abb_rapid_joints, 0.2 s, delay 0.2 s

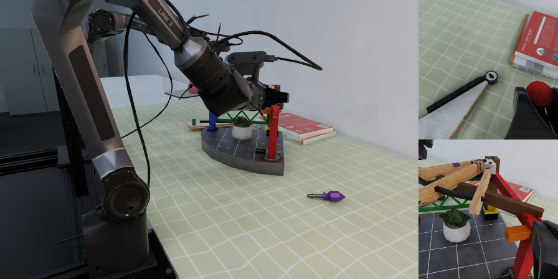R joints 3 79 -30 -49 -47 27, 358 -155 207, 79 57 -21, 60 -80 6, 0. L joints -36 104 -82 57 56 -89, 446 162 198, 74 35 -58, 42 -91 0, 20. Camera -46 -676 337, 42 84 -34, 89 -45 0
T_ROB_R: MoveAbsJ [2.8,78.9,-29.7,-49.0,-46.6,27.1], vmax, fine, tool0;
T_ROB_R: g_MoveTo 0.0;
T_ROB_L: MoveAbsJ [-36.2,104.0,-82.5,57.1,56.3,-89.1], vmax, fine, tool0;
T_ROB_L: g_MoveTo 20.1;

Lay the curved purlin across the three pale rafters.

T_ROB_L: MoveAbsJ [-37.9,105.5,-84.0,56.4,59.9,-91.8], vmax, fine, tool0;
T_ROB_L: g_MoveTo 16.3;
